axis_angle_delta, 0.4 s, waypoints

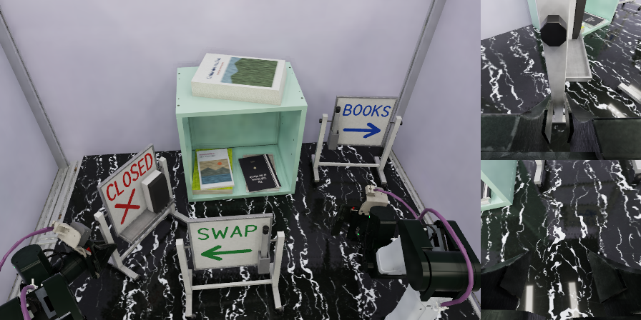R 379 -330 55, 94 -2 -34, -8 -98 -16, 87. L 305 319 126, 79 -61 -8, -61 -79 1, 15. Camera -261 44 926, 73 -6 -68, -9 -100 0

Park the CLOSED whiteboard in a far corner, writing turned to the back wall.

right position: 0.0 0.0 0.0
left position: 3.9 1.2 0.3; rotation: -0.05 -0.01 1.00 18.7; gripper: 0.0
